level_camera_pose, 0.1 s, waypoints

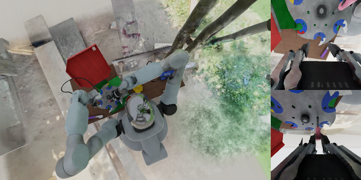R -215 1016 92, -60 71 -37, 53 0 -85, 16. L -332 1021 86, 1 100 0, 53 0 -85, 59. Camera 1626, 0 98 18, 100 0 0
R446754273440571463553500415016 L417755271501600500553500415059

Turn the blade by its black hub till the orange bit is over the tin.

R446755273440570462554500416000 L417755271500600500553500415060
